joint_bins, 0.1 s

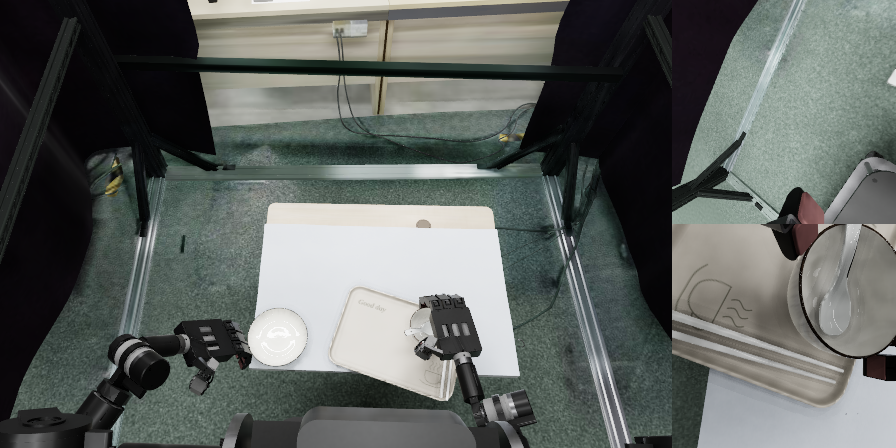R joints 95 -99 -81 -53 -37 -24 23, 437 -208 75, 36 82 -44, 69 -56 -47, 85, tips -37 86 164, 16 185 207, 5 207 180, -5 220 146. L joints 70 53 121 98 117 62 35, 288 407 146, -66 -42 -63, -65 -11 75, 117, tips -33 -92 163, 54 -217 211, 49 -243 185, 47 -261 153. Camera -5 42 1524, 49 2 -87, 3 -100 0

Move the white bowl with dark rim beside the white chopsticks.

129 127 130 132 128 125 126 184 128 128 128 128 128 128 128 128 128 128 128 128 128 128 128 128 128 128 128 245 128 128 128 128 128 128 128 128 128 128 128 128
